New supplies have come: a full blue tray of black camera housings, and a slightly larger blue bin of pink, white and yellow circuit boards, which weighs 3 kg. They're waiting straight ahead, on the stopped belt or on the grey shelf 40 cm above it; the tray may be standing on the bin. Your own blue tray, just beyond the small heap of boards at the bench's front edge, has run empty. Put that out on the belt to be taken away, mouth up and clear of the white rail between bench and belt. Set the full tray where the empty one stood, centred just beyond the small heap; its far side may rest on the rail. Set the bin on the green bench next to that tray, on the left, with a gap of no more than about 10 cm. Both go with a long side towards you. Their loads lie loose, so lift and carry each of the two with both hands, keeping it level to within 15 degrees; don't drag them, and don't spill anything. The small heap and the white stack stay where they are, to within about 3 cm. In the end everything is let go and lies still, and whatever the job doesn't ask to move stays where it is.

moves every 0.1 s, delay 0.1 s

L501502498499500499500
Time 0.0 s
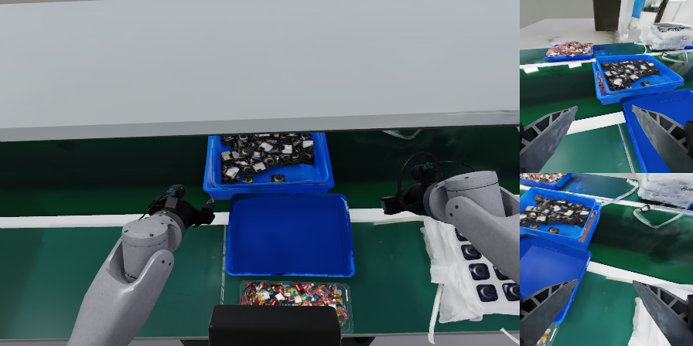C553 R575687369486582556597500525082e618625262 L454690373515558580598500482082e411674254

L503504496499500498500
L506510490497499495489
L509514486495498492489e492494492
L511518482494498491481e489492489
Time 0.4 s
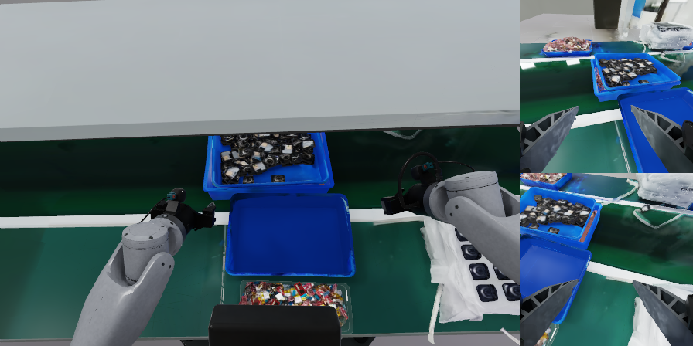C553 R575687369486582556597500525082e618625262 L456693371517560578598494484076e411674252

L510521479494499492487
L513523478493498490481
L513522478493498489487
L513521480493498489481e495494488
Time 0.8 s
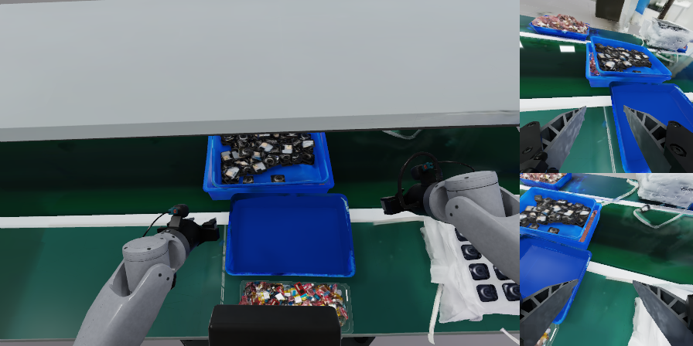C553 R575687369486582556597500525082e618625262 L460701363523564573597479487053e410673247

L512521481493498490487e492492490
L505515488495499496493
L506515494496499496493
L507516499496499494493
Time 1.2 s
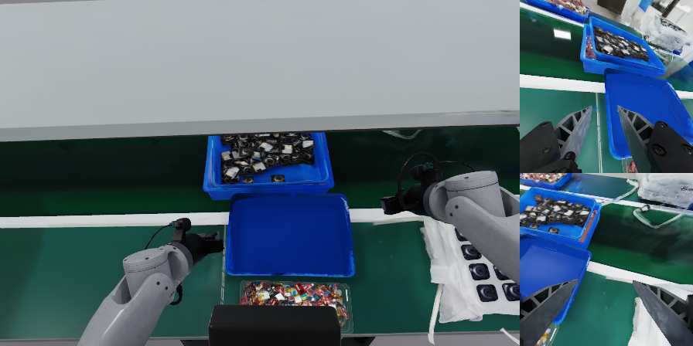C553 R575687369486582556597500525082e618625262 L463707357529567568594468492037e409672244

L507515499496499494500e498500503
L505510503498499496500e497499507
L503509505
L503508506499500498500
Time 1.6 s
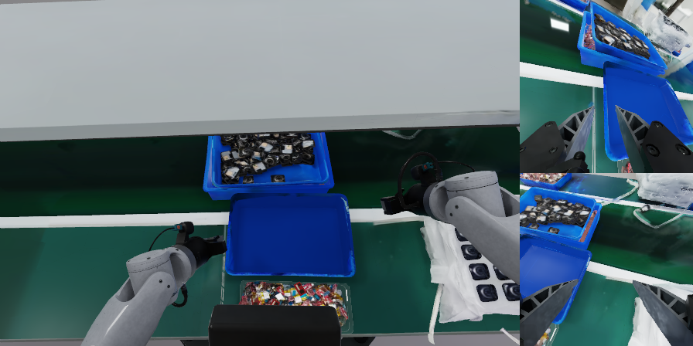C553 R575687369486582556597500525082e618625262 L466712357532568566592461495032e410672245

L503506505
L503505505499500498500
L503504505
L502504505499499499500
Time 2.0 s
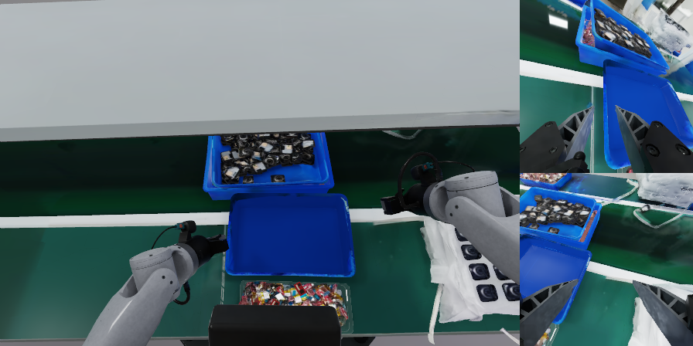C553 R575687369486582556597500525082e618625262 L467715359534568565591459495032e410673247

L502504504
L502502502e496498505
Le495497503
hold
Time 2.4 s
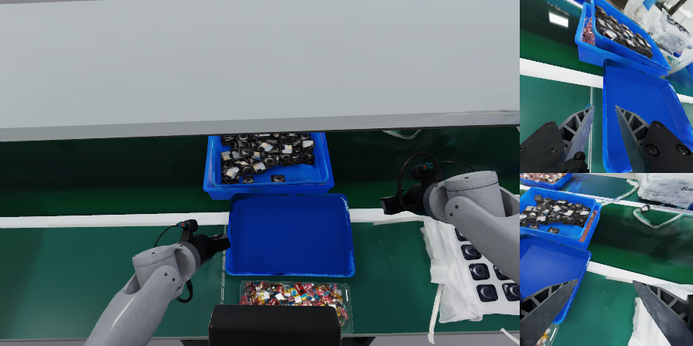C553 R575687369486582556597500525082e618625262 L468716360534569564591458497032e411674248

hold
hold
L502505505
L504509509
L507516515
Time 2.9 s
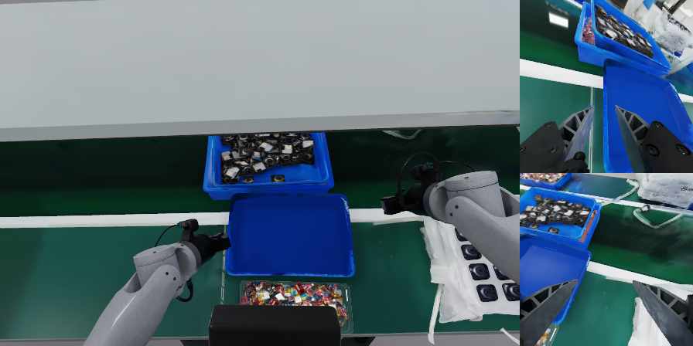C553 R575687369486582556597500525082e618625262 L468717361533569564591459497032e411674250

L510520520
L510521520
L510518518
L507514514
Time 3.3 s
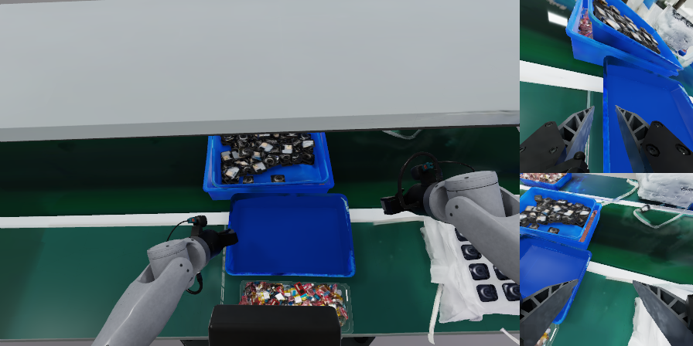C553 R575687369486582556597500525082e618625262 L472725368533569564591459497032e415677256

L506511512
L504506508
L503503504
L501501501500500499469
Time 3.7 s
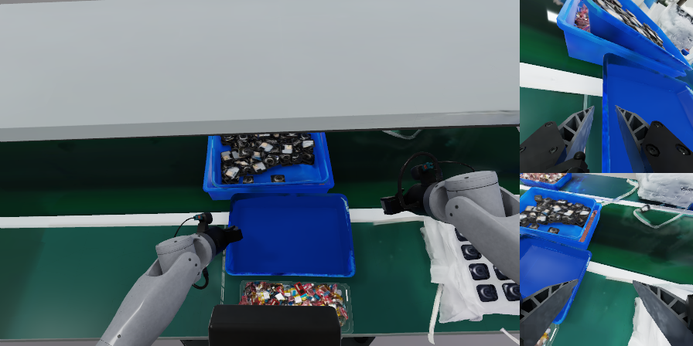C553 R575687369486582556597500525082e618625262 L474729371533569564591459497032e417678260

L501501500500500500469
L500500500500500500482
hold
hold
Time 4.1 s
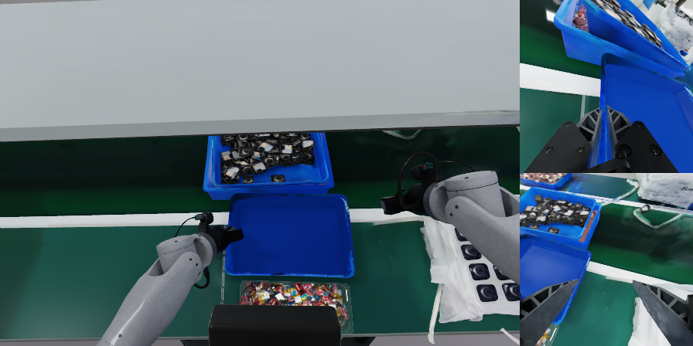C553 R575687369486582556597500525082e618625262 L474729371534568564591458496005e417678260

hold
L499500497
L499499494
L500497491
L501496490
L502490491
L503484493
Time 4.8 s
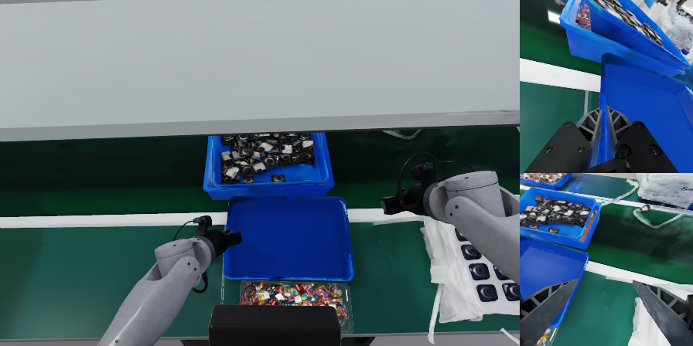C553 R575687369486582556597500525082e618625262 L473728368533569564591459497005e416677257

L503474494
L504467495
L505458498
L504454500
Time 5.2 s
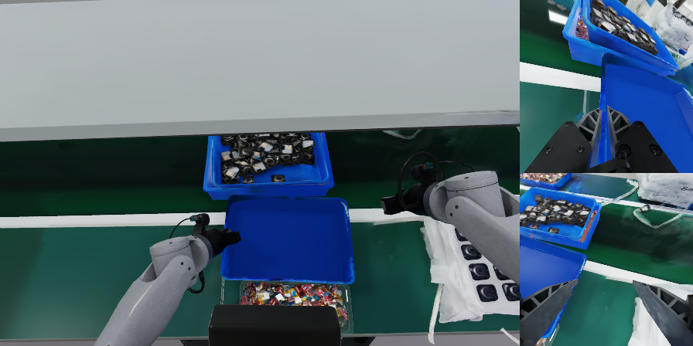C553 R575687369486582556597500525082e618625262 L473719365532570563592460497005e416677256

L504452502502500498496
L504452503503500498496e494496511
L505457504503501498496e488493513
L503463503
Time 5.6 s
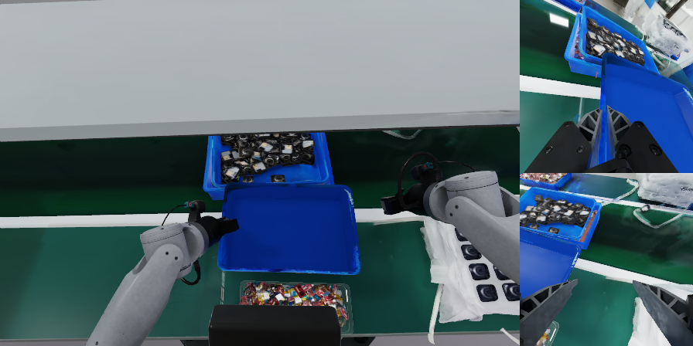C553 R575687369486582556597500525082e618625262 L473704365533570564591459498005e415677257

L504478502
L504487503e496498504
L504495501e497498502
L503495500
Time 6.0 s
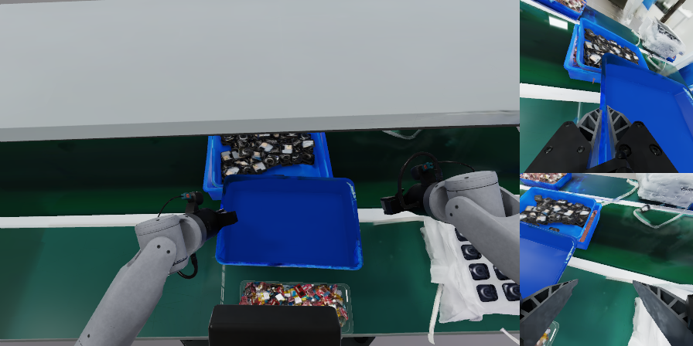C553 R575687369486582556597500525082e618625262 L473697366533569564592460497005e413675260

L504495500
L504496500
L503497500
L502498500
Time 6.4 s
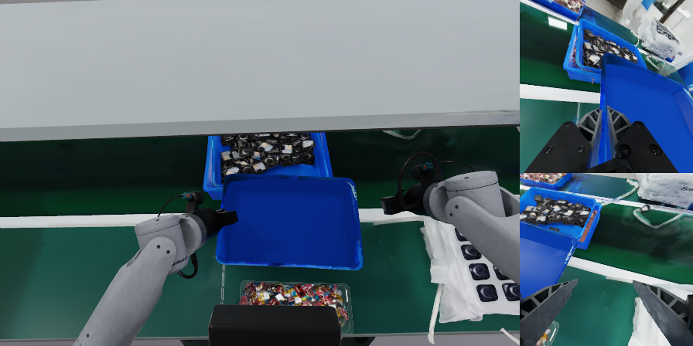C553 R575687369486582556597500525082e618625262 L473697366533569564591459496005e413675260

hold
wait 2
L497499502500498499496
L493500503500496500496
L484501505500491500496
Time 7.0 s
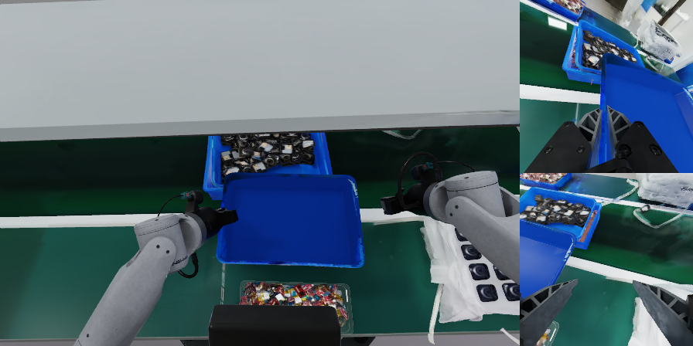C553 R575687369486582556597500525082e618625262 L473696366533568565591458497005e413675260

L479501507500488500496e495497500
L472500510500485500496e498499501
L467501511499483501496
L464501513499481500496
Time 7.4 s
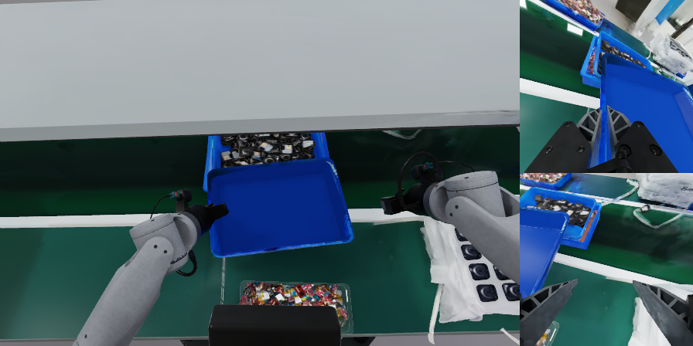C553 R575687369486582556597500525082e618625262 L464696370521568570590458514005e413675260

L464501514500481500496
L464499514500480500496
L464500514500480500496
L465499514500481500496
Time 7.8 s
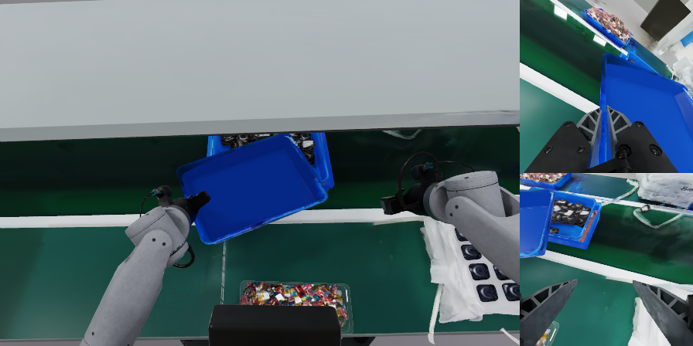C553 R575687369486582556597500525082e618625262 L450696375501569572582458539005e418678262

L464500514500481500496
L464499514500480500496
L464500513500480500496
L465499514500481500496
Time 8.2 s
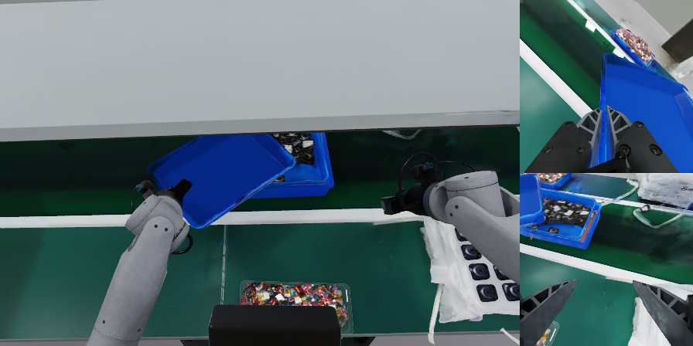C553 R575687369486582556597500525082e618625262 L436696381481569570568458560005e423680267

L464499514500481500496
L464499514500480500496e518501524
L464499513500480500496e519500525
L466500513500481499496
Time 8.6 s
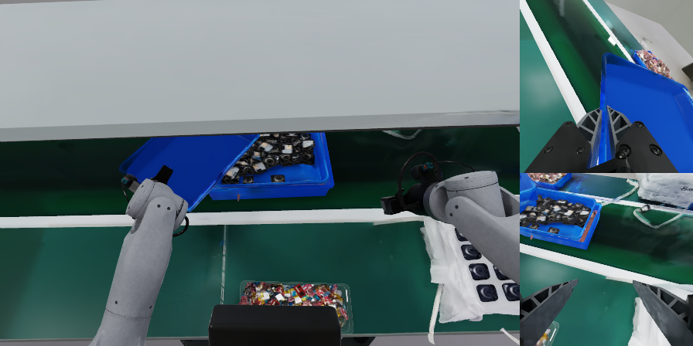C553 R575687369486582556597500525082e618625262 L421696386462569562549458577005e428680275

L464499514500481499496
L465500513500481500496
L466500513500481500496e517491531
L473508511499484500496e519492527
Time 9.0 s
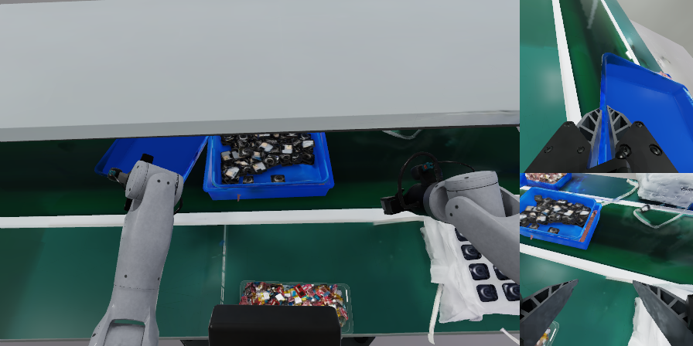C553 R575687369486582556597500525082e618625262 L408697392448569550526458587005e433677285

L481514511500486499496
L488524508499489500496
L492528507499491501496
L497534505499493500496
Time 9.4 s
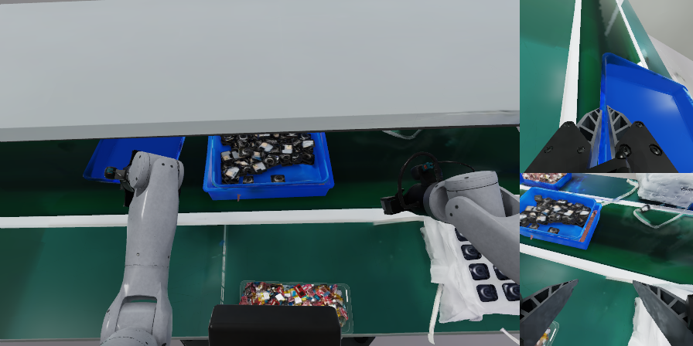C553 R575687369486582556597500525082e618625262 L401704396440570539509457590005e439674293

L500534506499494500496e516495511
L500521503499497501496e514497508
L501519502499497500496
L498518503500497501496
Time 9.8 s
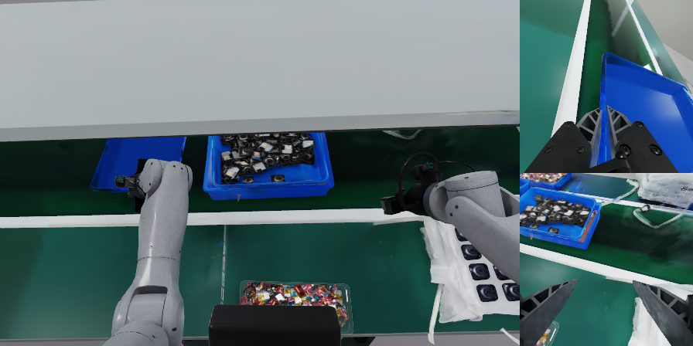C553 R575687369486582556597500525082e618625262 L401715398437570534502458591005e444673296

L498520501499497500496
L499512501
L498509501
L499509502
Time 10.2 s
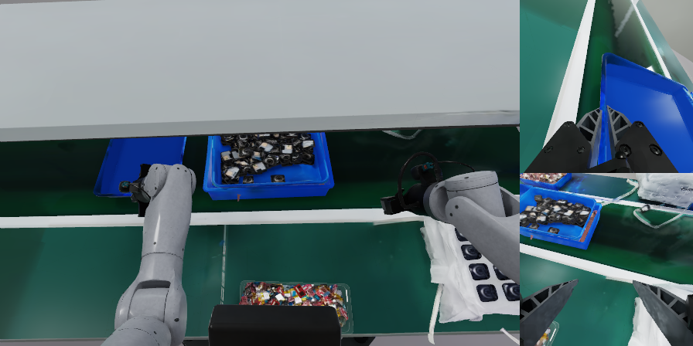C553 R575687369486582556597500525082e618625262 L401722398436570532499458591005e445672298

L499509501
L499507501500499501496
L498506501
L498504501
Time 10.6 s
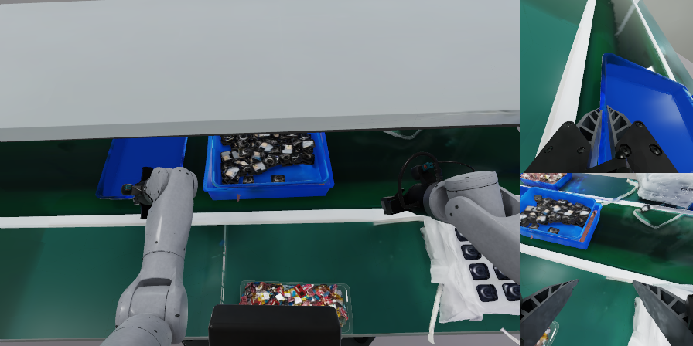C553 R575687369486582556597500525082e618625262 L401726398436570532499458591005e446671299

L498503500
L499504501
L499505500
L499502500
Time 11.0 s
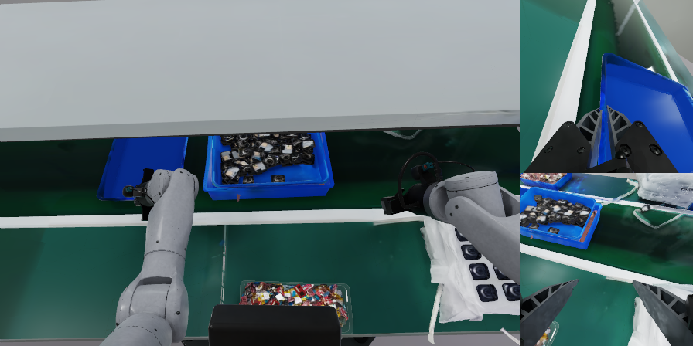C553 R575687369486582556597500525082e618625262 L401728398436570532499458591005e446671300

hold
hold
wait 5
L499500500500499500525
L499500500500499500526
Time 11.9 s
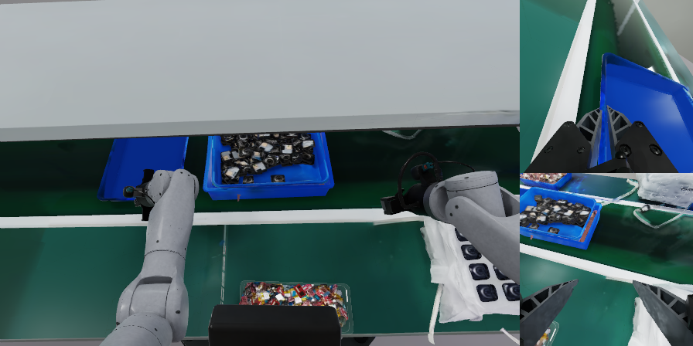C553 R575687369486582556597500525082e618625262 L400728399435569531498458591008e446671300

L500501500499500500519
L501503498
L501502498
L501502499
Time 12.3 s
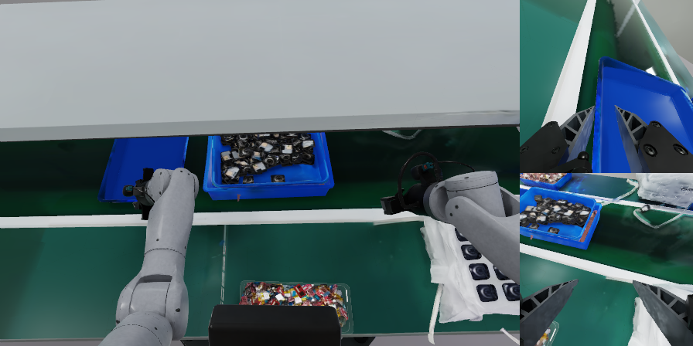C553 R575687369486582556597500525082e618625262 L400727399435569531498458591029e446670300

hold
L503499499
L505494500
L512489499
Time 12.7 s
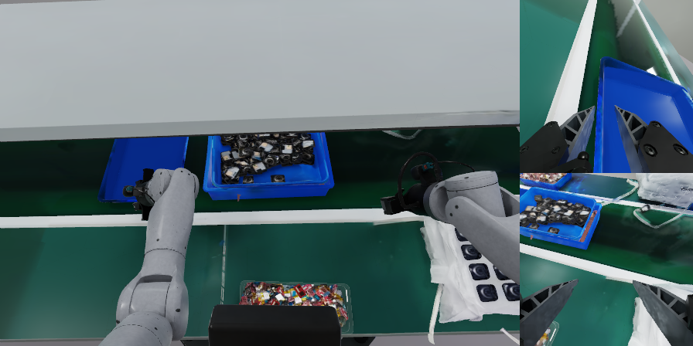C553 R575687369486582556597500525082e618625262 L401727398435569531498458591029e446670300

L518485498
L523481498
L525478498
R498501503 L524475498501504500500
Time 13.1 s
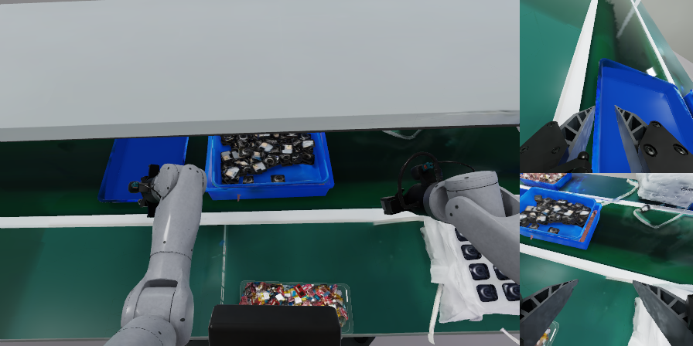C553 R575687369486582556597500525082e618626263 L407721397435569530498458591029e448672298

R497502505500501502500 L523474498501507500500
R492503512501502504493 L518472496501511501500
R490505517502503505493 L516469496501515502500e509513478
R484507522502503507488 L513470496502518502500e508513477
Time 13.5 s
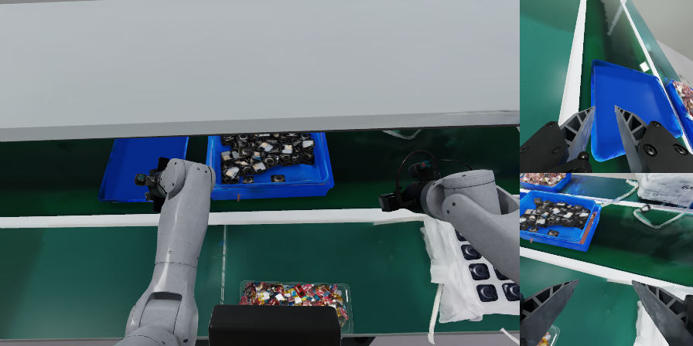C553 R574689372484581557597503523078e617628265 L415709396438568539510458590029e450676293

R483508524502503508491e492515518 L514474497502518501500
R482508526503503509487e491514519 L514482500501518502500
R483507526503503508491 L515486504501519503500
R483507526502503508488 L518494507501519502500
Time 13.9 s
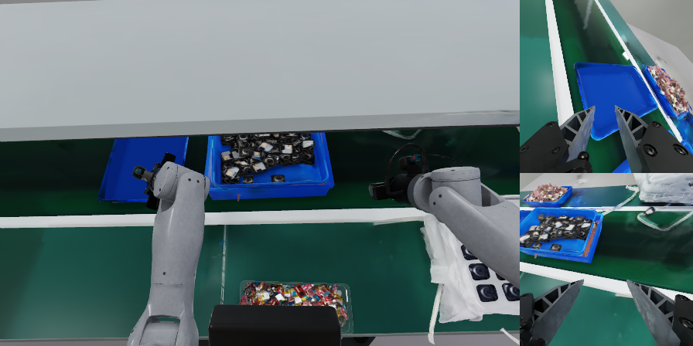C553 R568692381479577561597512519062e614635271 L421700396449566555535457583029e450680285

R481509525502503508491 L519498509501519502500e496505488
R481508526502504508487 L520500509501519503495e495504490
R481509525502504508491 L520501509501519502495
R481508526502503508488 L520501510501519502495
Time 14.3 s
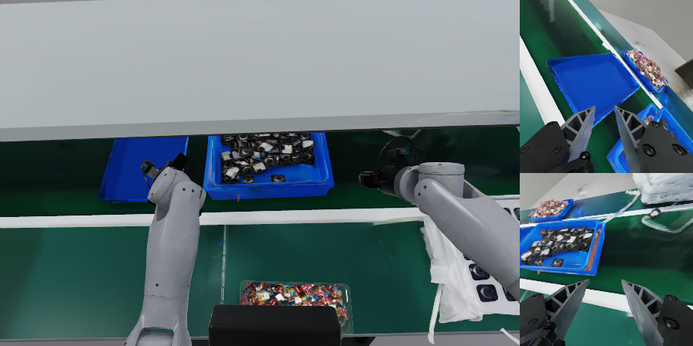C553 R562695392474572564597522514047e609642278 L430699400465564569558457569027e446681281

R482509525502503508492 L519500510501519503500
R482508526502504508487 L520500510501519503500
R481508525502503508491 L519500509500519503500
R480508525503503508488 L519501510500519503500
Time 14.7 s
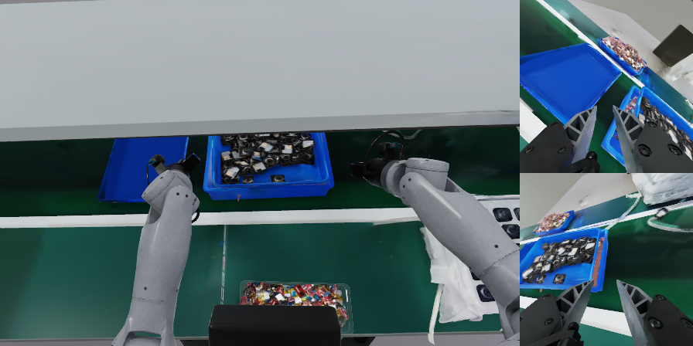C553 R556698402470567568594532510032e603648285 L439698404484562577577459549024e439681280

R481509525502503508492 L519501512501519503500
R481510521501503508493 L518502512501518503495
R484509518502503506500 L516503511500515503495
R486508514502502505500 L512503510500512502500
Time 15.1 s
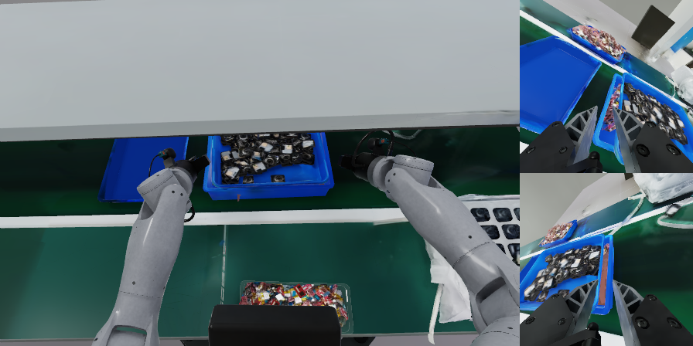C553 R550702411467561572591541507020e595653291 L448699408503560580588461526021e432679282

R489507510501501504500 L510503509500509501500
R491505508 L507503508500507502500
R493504507500501502500 L507502507500506501500
R493502506 L505502505500505501500e488493506
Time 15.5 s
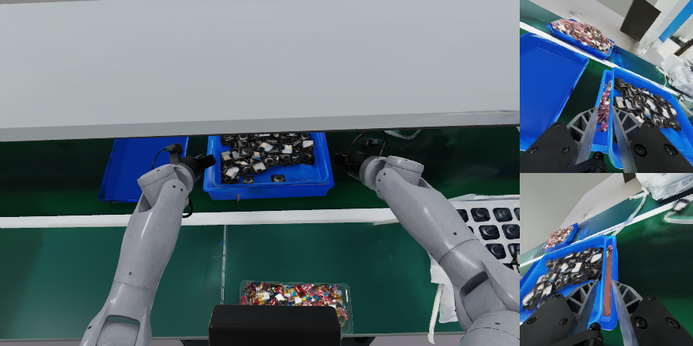C553 R547704415465558573589545506020e591655294 L453700411512560579592462514020e428676285

R495502505501501502500 L504502504500504501500e488493505
R496501504 L502501503500503501500
R497503502 L503501504500503501500
R496504503500501501500 L504501504500503501500
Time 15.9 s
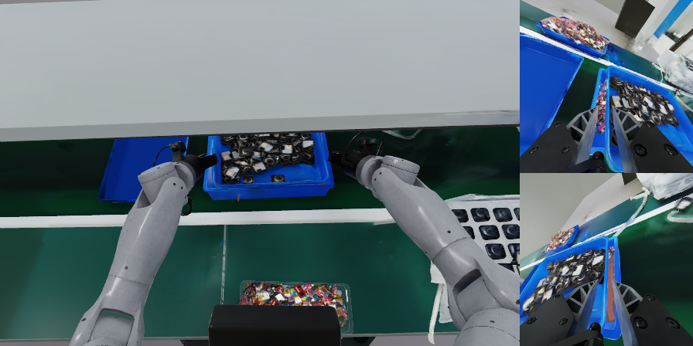C553 R545705417465557574588547506020e589656295 L455701412516560578593463509020e425674287

R495503504 L503501504500503501500
R496501502 L501501502
R498499501
hold
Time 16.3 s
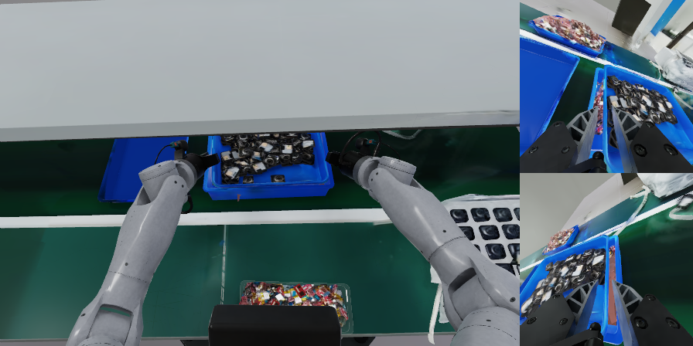C553 R544706418465557574588548505020e588656296 L456701413518560578593464506020e425673288

hold
R498503505 L501504505
R496506510 L502506510
R492512516 L504511517
R489515521 L506514522
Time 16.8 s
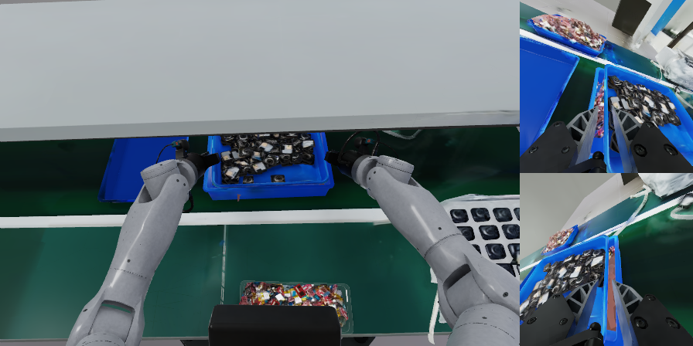C553 R543708421465557575588547505020e585656298 L456703416518560578593464506020e426672290

R488516521 L506515522
R488514520 L505513520
R490511517500500501493 L504511516500501499493
R491509514500500501493 L504509513500501499493
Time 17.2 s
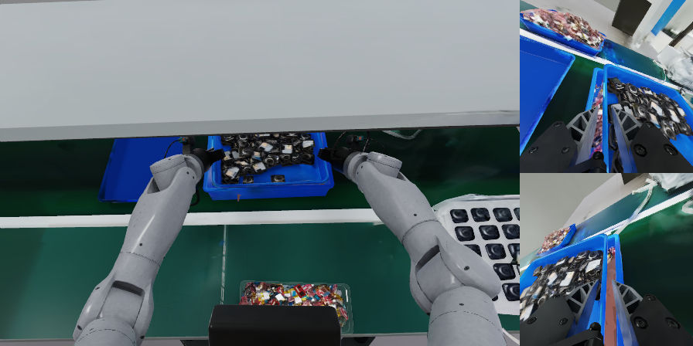C553 R540714428465556575588548505018e574655306 L458709424518560578593464506019e429669297

R493507511500500500494 L502507510499500500494
R494505509 L503506509
R495503506 L503503506
R497502503 L502502503
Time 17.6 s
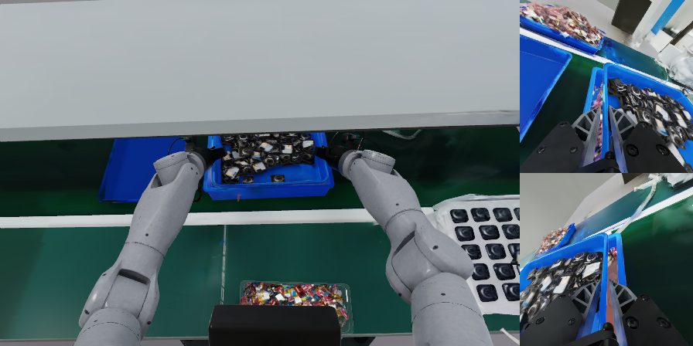C553 R538717432464556575587548506011e565652312 L459712428519560577593464506012e431667301

R498501501499500500489 L502500502501500500488
R500500501500500500489 L502500501501500500488
R500500500500500500495 L502500500500500500494
R500500500500500500495 L501500500500500500494
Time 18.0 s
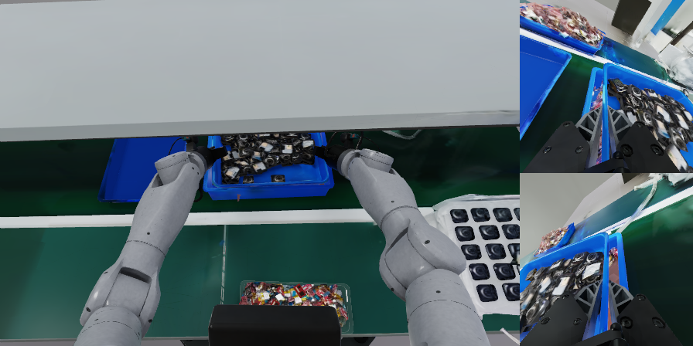C553 R538717433464557574587548505006e563651313 L459712428519560578593464506007e432666302

R499500500500500500495 L501500500500500500494
R499496500 L501496500
R500492500 L501492500
R499479500 L501479501
R498468501 L500469501
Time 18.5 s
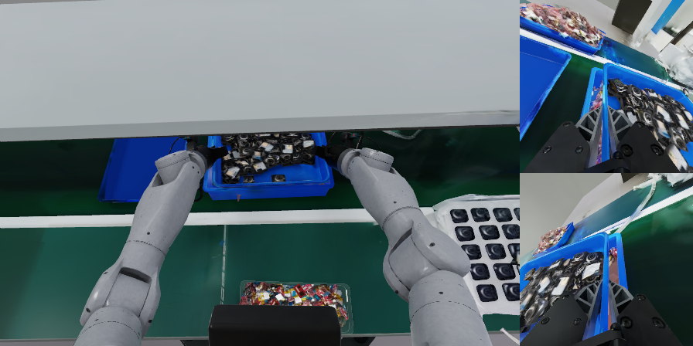C553 R538716433465558574588547504006e565652312 L460710428518561577593464506007e432666302

R498467502 L500468502
R498473502 L500474502
R498484501 L499485502
R497491501 L499491502
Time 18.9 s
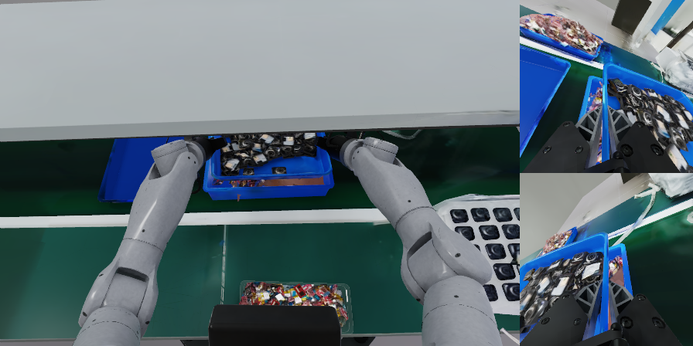C553 R538707433466558574588547504006e572651310 L460701428519561577593464506007e431666302

R497495501 L499496501
R497496501 L499496501
R497496501 L499496501
R497496501 L499496501
R497496501 L499497501
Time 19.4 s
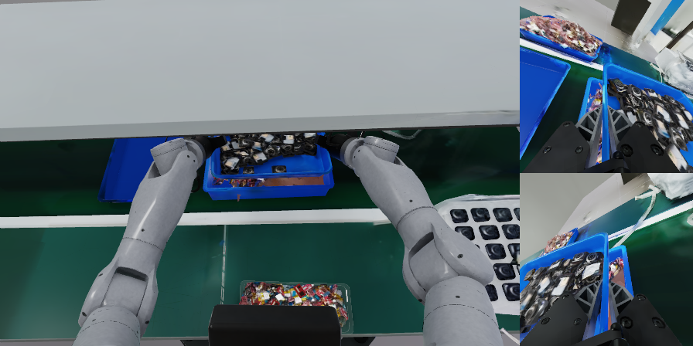C553 R538706433465557574588548505006e572651310 L460700428519561577593464506007e431666302

R498497501 L499498501
R498498500
hold
hold
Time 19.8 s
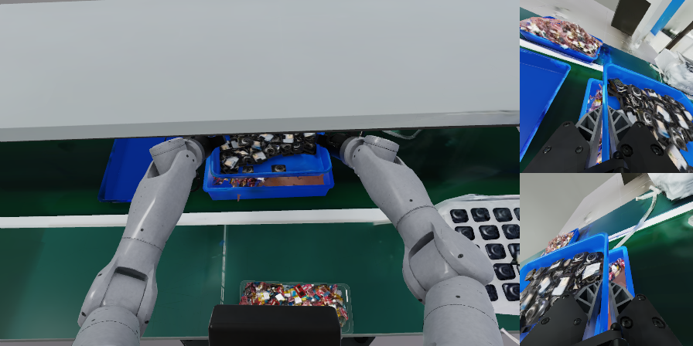C553 R538705433465557575588548505006e572651310 L459700428519560578593464506007e431666302

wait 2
R500500496 L501500497
R501500493 L502500494
R503501486 L504502486
R505502479 L505503480
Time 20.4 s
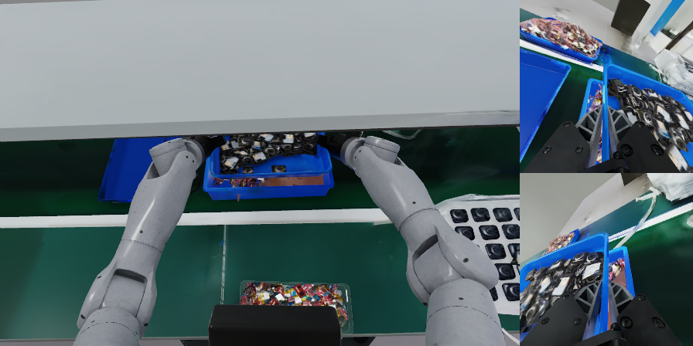C553 R538705431465556575588548505006e575652307 L460699427518560578593464506007e430667300

R507502472500500499495 L507504473500501499494
R508501467 L508504469
R509501464500501498495 L509504467500501498494
R510502464 L510504466
